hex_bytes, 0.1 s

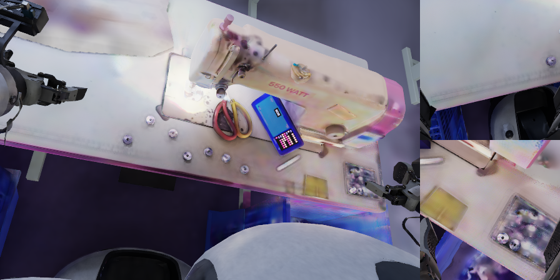R 706 582 205, -31 65 70, 90 -5 44, 111. L -83 555 292, 29 76 58, 95 -17 -25, 121. Camera 717, 35 87 35, 93 -37 0

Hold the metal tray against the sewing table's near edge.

7AC8168098557AF7812B28248238347D0701732000
